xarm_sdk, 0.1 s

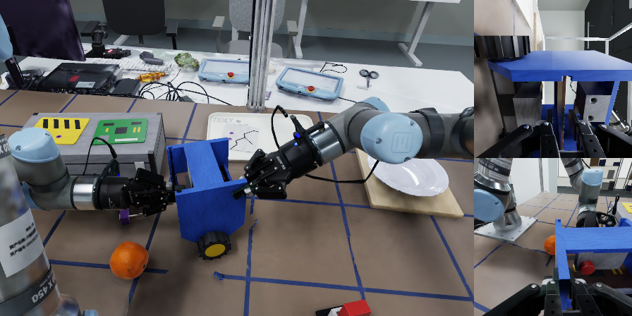R 406 35 179, -31 83 -46, 94 35 -1, 13. L 436 168 121, 10 -100 -1, 0 -1 100, 26. Camera -30 24 642, 76 3 -65, 7 -100 4
right.set_servo_cartesian([405.8, 35.2, 179.3, -179.3, -62.5, 109.8])
right.set_gripper_position(130)
left.set_servo_cartesian([436.0, 167.8, 121.2, 90.4, -0.2, 5.7])
left.set_gripper_position(250)

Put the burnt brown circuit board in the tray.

right.set_servo_cartesian([405.6, 35.2, 179.3, -179.2, -62.6, 109.8])
right.set_gripper_position(3)
left.set_servo_cartesian([436.1, 163.0, 122.3, 90.5, -0.3, 5.6])
left.set_gripper_position(247)
